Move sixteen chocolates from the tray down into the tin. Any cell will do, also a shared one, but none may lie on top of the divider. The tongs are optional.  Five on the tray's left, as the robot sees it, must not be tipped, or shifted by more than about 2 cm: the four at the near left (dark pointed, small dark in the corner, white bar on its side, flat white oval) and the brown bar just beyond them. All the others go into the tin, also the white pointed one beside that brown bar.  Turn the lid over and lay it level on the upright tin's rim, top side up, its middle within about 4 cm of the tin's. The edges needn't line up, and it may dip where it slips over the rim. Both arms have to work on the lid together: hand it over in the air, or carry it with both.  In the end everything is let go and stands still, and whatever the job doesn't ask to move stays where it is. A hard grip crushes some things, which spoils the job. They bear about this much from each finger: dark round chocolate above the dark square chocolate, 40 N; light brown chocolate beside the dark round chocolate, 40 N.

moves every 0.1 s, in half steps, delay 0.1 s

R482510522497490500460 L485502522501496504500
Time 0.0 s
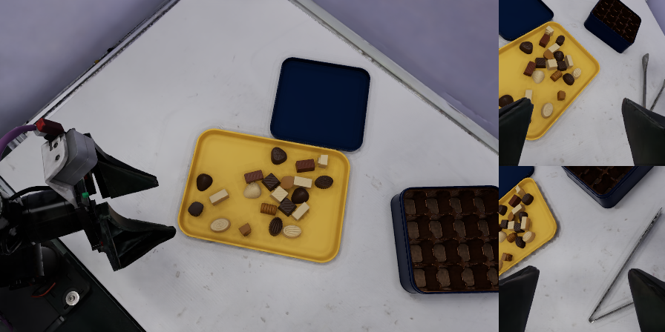C574 R546640216543549576570535438087 L471629277591524534541457420087

R464520544492480500460 L468506545502492509500
R448530564487470498460 L455506566504488513500
R449530572486468497485 L451502562505492514500
R456518573489466491490 L454494551508498514500
R460504578493462487500 L459486546509500516500
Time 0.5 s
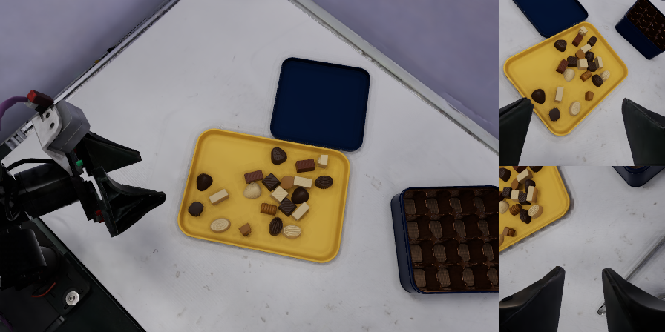C574 R536650224527560575578531446035 L463633290583531546555460427087

R459490582499458484500 L460484548511498517500
R455480590501452483500 L461488549509498519500
R453480590501448483500 L460494554509496522500
R450484590501446483500 L458494555509494522500
R448486586501444483500 L460490556512494522500
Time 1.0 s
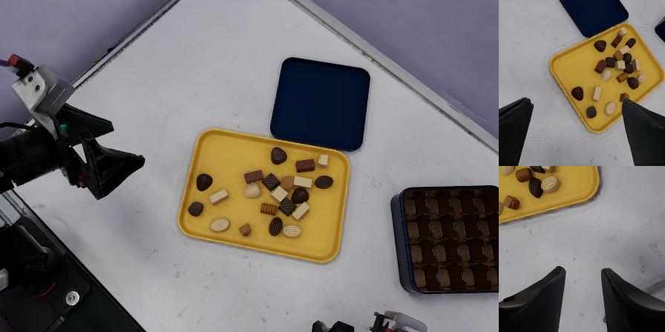C574 R527657236510569572591523465034 L453634303573539556568470433087

R446490583501442483500 L461488558512494522500
R446490583501442483500 L459486562513494520500
R444492581501442483500 L459484565513492520500
R443496580499442482500 L458484566513492520500
R440500574498442483500 L459482565513492520500
